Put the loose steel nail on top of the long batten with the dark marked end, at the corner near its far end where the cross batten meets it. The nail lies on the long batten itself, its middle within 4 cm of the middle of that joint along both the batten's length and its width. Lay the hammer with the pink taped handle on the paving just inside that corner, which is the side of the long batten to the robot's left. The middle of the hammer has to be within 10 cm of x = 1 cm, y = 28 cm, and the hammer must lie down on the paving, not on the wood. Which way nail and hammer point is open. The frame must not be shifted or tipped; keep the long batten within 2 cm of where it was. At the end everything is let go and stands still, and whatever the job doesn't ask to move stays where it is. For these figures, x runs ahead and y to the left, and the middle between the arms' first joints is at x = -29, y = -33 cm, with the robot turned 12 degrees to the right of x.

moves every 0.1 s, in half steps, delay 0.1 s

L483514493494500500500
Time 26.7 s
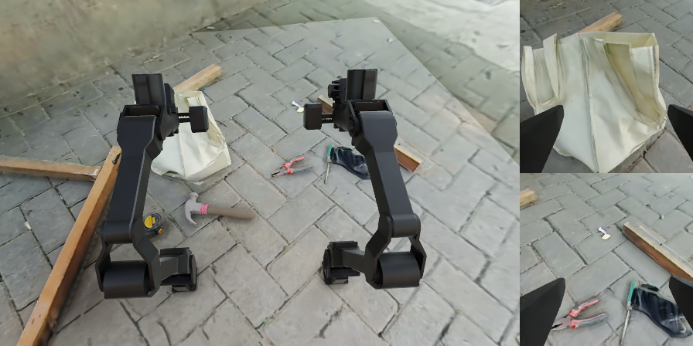C558 R549640385495563578600498507086 L445643379497566575600497507086

L466526488488498499500
L438548478478498498500
L419564471471498498500
L408572466467498499460
L410570466467498499460
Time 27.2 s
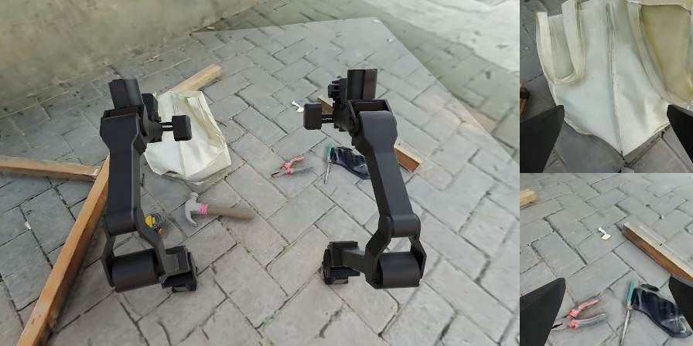C558 R549640385495563578600498507086 L431653374497577563600497509079

L409568468468498497460
L409568468468498497469
L416576468468498497491
L421582469469498500500
L438580478473498499500
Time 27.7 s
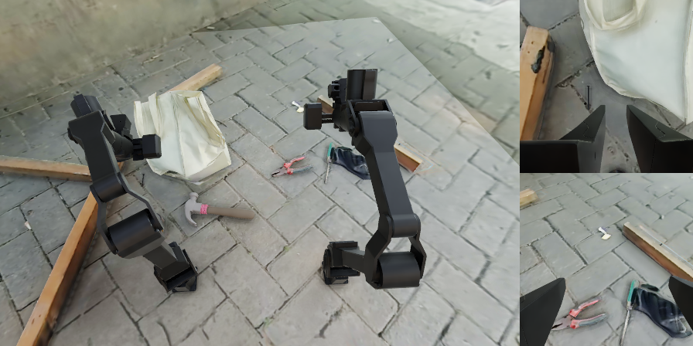C558 R549640385495563578600498507086 L411669366498591542599497512017

L452572484475498499500
L473550492484500499500
L485532494489500501500
L492512498
L498504499
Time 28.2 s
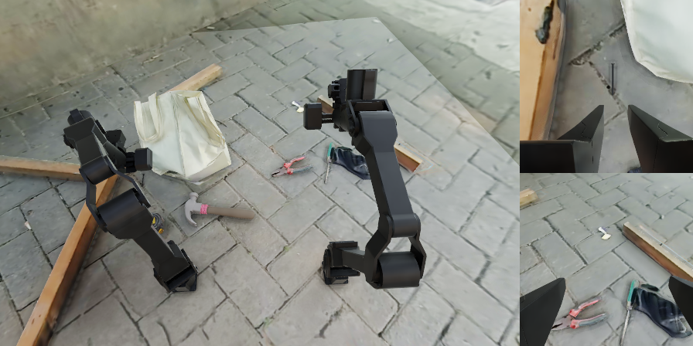C558 R549640385495563578600498507086 L401685362499597524599498513019

hold
hold
hold
L500512508502510501500
L500526515501518502500
L502554523500532506500
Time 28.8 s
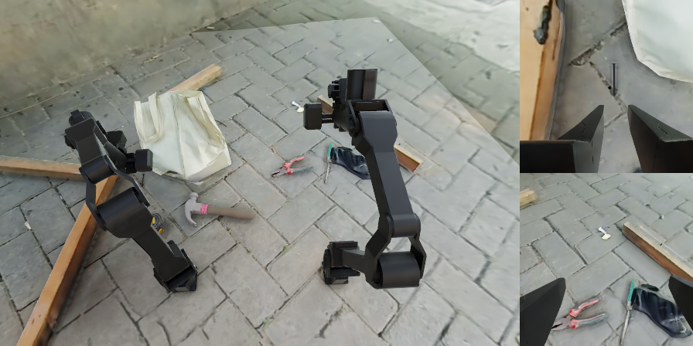C558 R549640385495563578600498507086 L401687363499597524600499510019

L502572530500540508500
L501570527500534506500
L500560523501520504500
L500540515502508501500
L500526508
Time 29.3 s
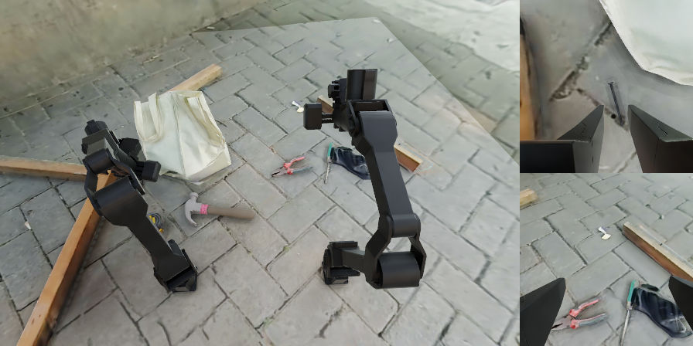C558 R549640385495563578600498507086 L401702369501597525599503486019

L501510504
L501504502
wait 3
L500504500
L498508499
L498508499
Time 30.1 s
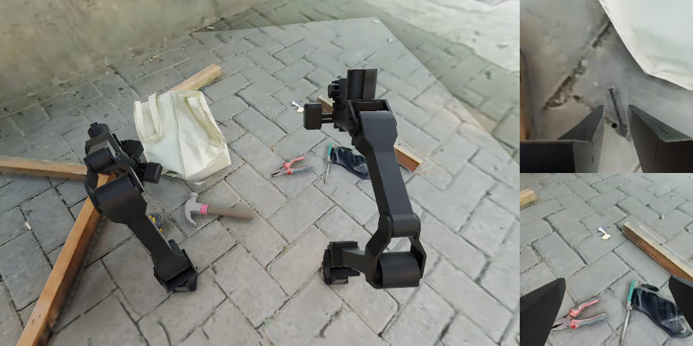C558 R549640385495563578600498507086 L401705369501597525599503485019

L500506500
L502508499
L501508498
L501510498
L501508498
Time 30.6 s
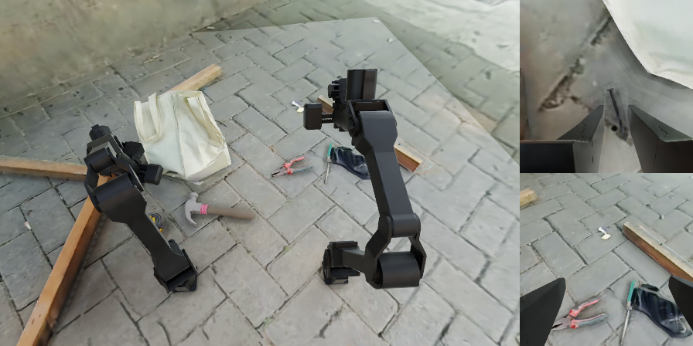C558 R549640385495563578600498507086 L401707369501597525599503485019

L500506500
L500508500
L500508500
L500500500
L500500500
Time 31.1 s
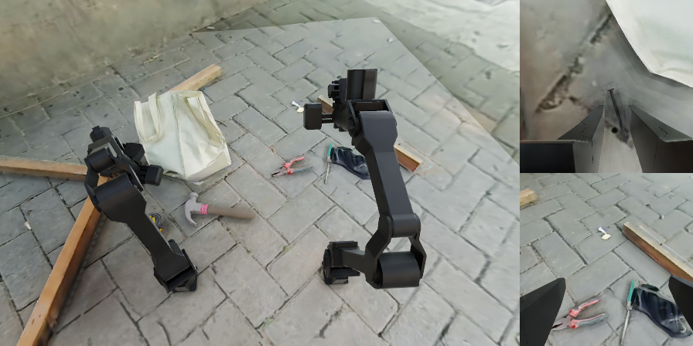C558 R549640385495563578600498507086 L401708369501597526599503485019

hold
hold
L500502500500500500480
L500502500500500500480
L502502501500500500492
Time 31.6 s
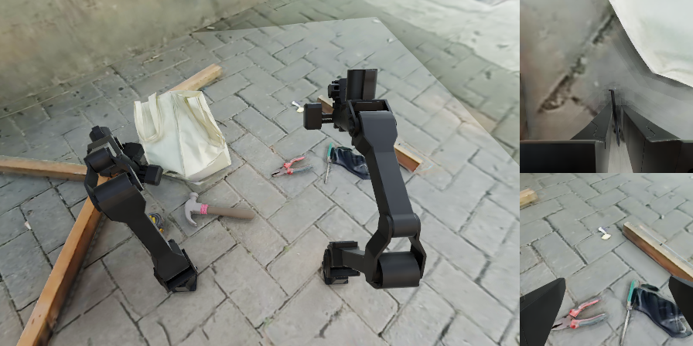C558 R549640385495563578600498507086 L401708369501597526599503485005

hold
L503490497
L502478499
L500454500
L497438503
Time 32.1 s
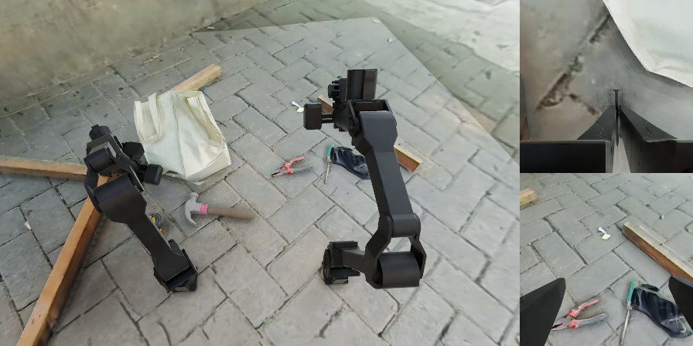C558 R549640385495563578600498507086 L401707369501597525599502485002

L498458501
L498484501
hold
hold
L485480508500498500498
L471462515500496500498
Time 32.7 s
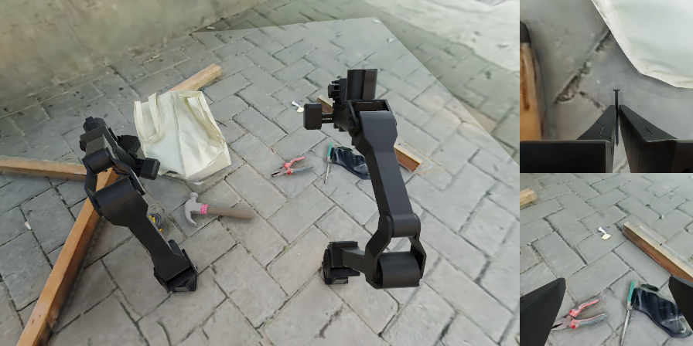C558 R549640385495563578600498507086 L401699369501597525599503485002

L435446515501490498498
L409440512499488496498
L402462499499488498498
L412492489501490498498
L439512489501494498498
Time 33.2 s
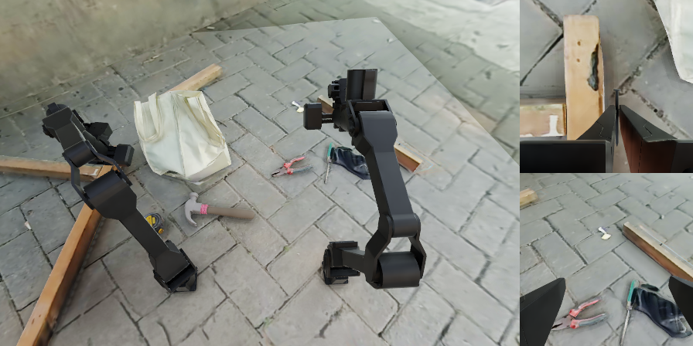C558 R549640385495563578600498507086 L383688372501597525600501493002

L461510497501496498498
L485504502
L496500501
hold
hold
